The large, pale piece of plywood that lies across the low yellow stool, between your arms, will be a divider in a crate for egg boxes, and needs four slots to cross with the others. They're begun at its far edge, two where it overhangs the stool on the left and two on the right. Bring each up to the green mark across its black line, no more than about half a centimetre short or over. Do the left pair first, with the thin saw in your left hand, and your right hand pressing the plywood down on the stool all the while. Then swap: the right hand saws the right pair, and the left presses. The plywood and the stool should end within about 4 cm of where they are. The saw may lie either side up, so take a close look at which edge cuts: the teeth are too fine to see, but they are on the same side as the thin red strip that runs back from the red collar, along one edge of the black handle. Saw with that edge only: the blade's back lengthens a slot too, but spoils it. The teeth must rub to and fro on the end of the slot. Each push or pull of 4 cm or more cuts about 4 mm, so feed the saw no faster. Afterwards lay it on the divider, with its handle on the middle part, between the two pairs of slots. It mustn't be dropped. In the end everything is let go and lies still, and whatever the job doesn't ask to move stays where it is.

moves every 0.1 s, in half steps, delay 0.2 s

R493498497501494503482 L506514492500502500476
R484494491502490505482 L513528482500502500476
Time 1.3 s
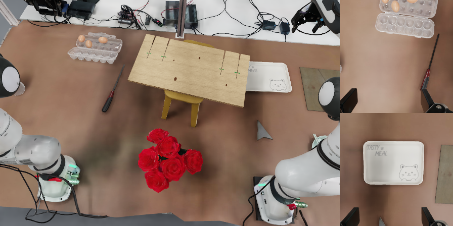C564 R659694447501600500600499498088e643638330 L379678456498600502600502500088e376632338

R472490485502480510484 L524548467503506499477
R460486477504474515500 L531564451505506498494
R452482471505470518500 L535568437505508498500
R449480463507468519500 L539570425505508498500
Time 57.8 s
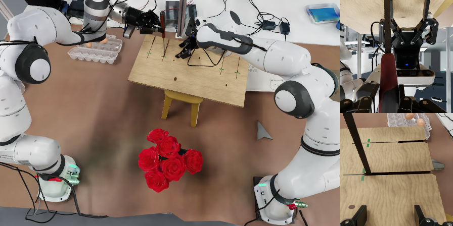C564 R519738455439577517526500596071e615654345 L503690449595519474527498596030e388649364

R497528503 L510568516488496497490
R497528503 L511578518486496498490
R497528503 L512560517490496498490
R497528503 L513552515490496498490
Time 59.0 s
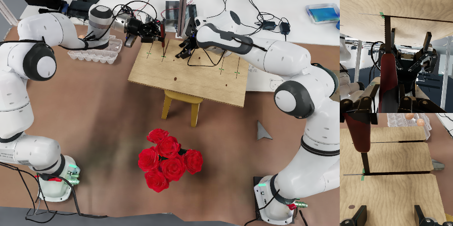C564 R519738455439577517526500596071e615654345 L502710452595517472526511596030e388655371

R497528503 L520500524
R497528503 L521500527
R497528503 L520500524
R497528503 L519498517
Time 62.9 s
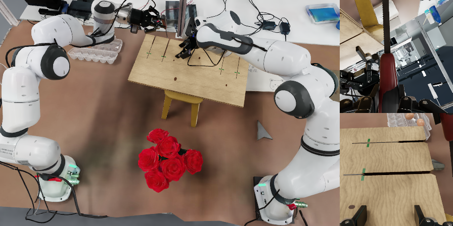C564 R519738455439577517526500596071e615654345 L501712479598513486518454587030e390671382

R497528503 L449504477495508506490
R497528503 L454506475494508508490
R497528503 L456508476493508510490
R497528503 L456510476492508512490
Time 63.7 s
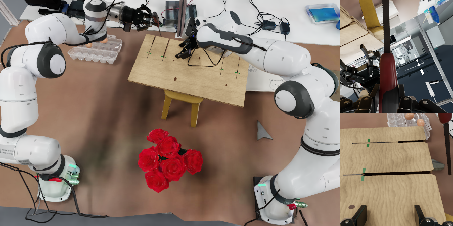C564 R519738455439577517526500596071e615654345 L493711481598511485519458589030e387671383

R497528503 L469504471491506511490
R497528503 L473504472495506511490
R497528503 L473504472497508512490
R497528503 L473504472498508510490
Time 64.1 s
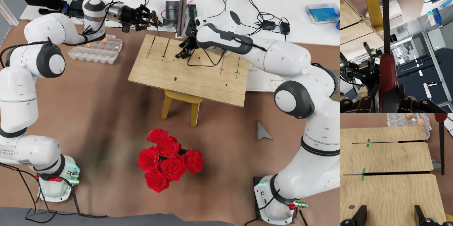C564 R519738455439577517526500596071e615654345 L493711480598511484519464591030e386671383

R497528503 L473504472499508511490
R497528503 L475504478498504508490
R497528503 L482504481499502506490
R497528503 L491504485
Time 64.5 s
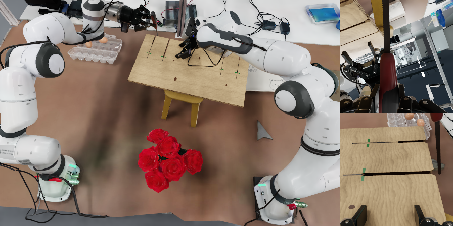C564 R519738455439577517526500596071e615654345 L490711479597514481522465591030e385670382

R497528503 L498504490
R497528503 L502504496
R497528503 L504504502
R497528503 L504502506
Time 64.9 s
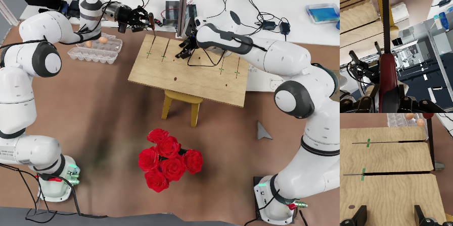C564 R519738455439577517526500596071e615654345 L489711476597516481524466591030e384667381

R497528503 L504500506
R497528503 L503500508
R497528503 L503500508
R497528503 L503500508
R497528503 L503500508
R497528503 L503500508
R497528503 L503500508
R497528503 L502490501
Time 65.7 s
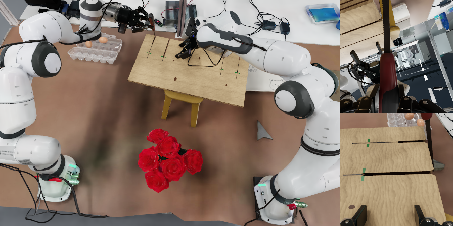C564 R519738455439577517526500596071e615654345 L489712476597516480524466591030e384667381

R497528503 L502480495498500499490
R497528503 L501470487
R497528503 L499460482
R497528503 L497454477496500500490
R497528503 L495452472493500501490
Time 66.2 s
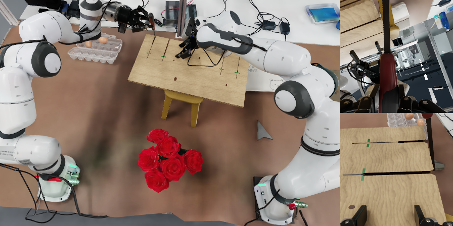C564 R519738455439577517526500596071e615654345 L489710476597516481524465591030e384666380

R497528503 L494454464490500502490
R497528503 L494456460488500501490
R497528503 L493458457488500501490
R497528503 L493458457489500499490
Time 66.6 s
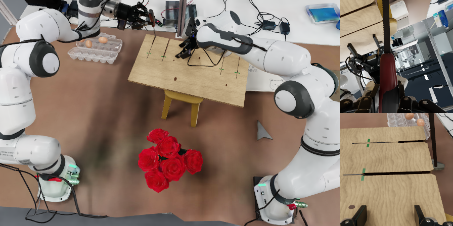C564 R519738455439577517526500596071e615654345 L489704475597517481524465591030e384663378

R497528503 L492458459489500499490
R497528503 L492456459487498499490
R497528503 L492466465487498499490
R497528503 L494474471490498498490
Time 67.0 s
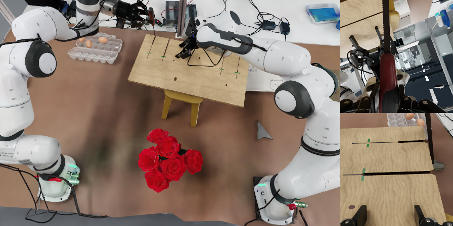C564 R519738455439577517526500596071e615654345 L489699472596518480525467591030e384660375

R497528503 L494482475490498498490
R497528503 L497488479491498496490
R497528503 L497490479489498495490
R497528503 L497490479489498495490
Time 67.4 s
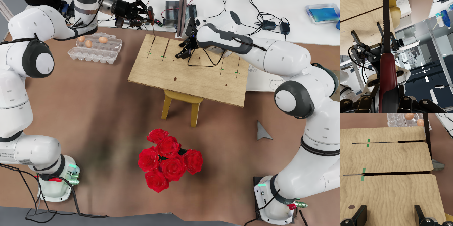C564 R519738455439577517526500596071e615654345 L489697471596519480525467591030e383657374

R497528503 L497492479490500498490
R498528504 L498496479494502499490
R498528504 L501498483
R500528504 L503500488
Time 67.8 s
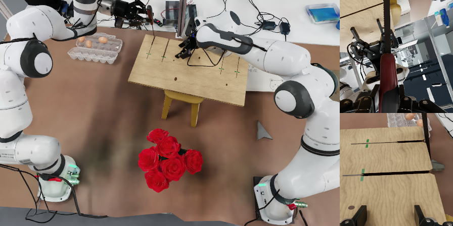C564 R519738455438577517526500597071e615654345 L488696469597516481523469592030e383656373

R503528503 L503502493
R503528503 L500500504
R503528503 L496498514
R503528503 L496496514
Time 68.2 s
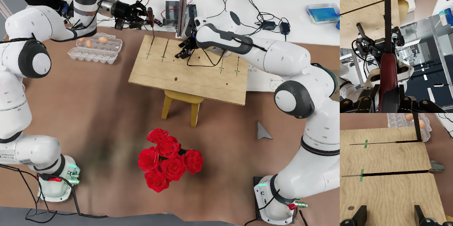C564 R518738455438577517526500597071e615654345 L489697466596516479525472593030e383655372

R503528503 L498496514
R503528503 L499496513
R503528503 L501496512
R503528503 L502498510
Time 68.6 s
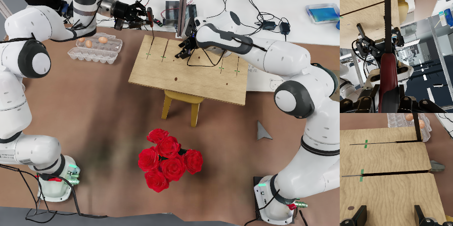C564 R518738455438577517526500597071e615654345 L488696467597516479524472593030e382655372

R503528503 L503500508
R503528503 L501504507
R503528503 L502506505
R503528503 L502508505
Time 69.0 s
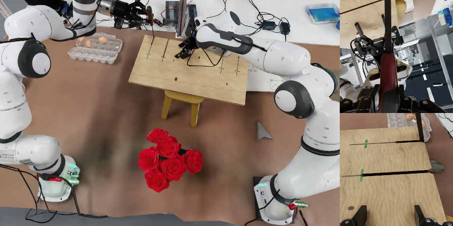C564 R518738455438577517526500597071e615654345 L488695468597516480524471593030e382655372

R503528503 L503508503
R503528503 L503506503
R503528503 L504504502
R503528503 L504502500
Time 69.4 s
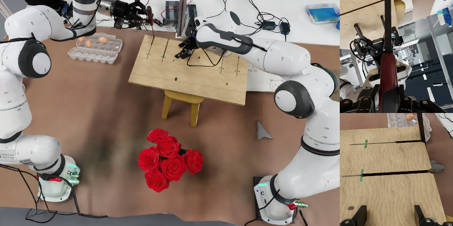C564 R518738455438577517526500597071e615654345 L488696468597516480524470592030e382655372

R503528503 L503500497
R503528503
R503528503 L499500493507498499490
R503528503 L497500488512496497490
